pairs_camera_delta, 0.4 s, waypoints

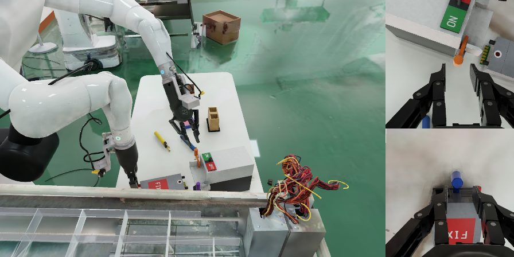R -206 216 1021, 2 75 66, -24 -64 73, 33. L 2 50 1053, 33 93 16, -83 37 -43, 32. Camera 876, -1 -77 -64

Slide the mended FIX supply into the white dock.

R: position x=-4 y=+3 z=+0 rotation rx=-0.1 ry=-0.1 rz=+0.0 grip=-1 | L: position x=+0 y=+0 z=+0
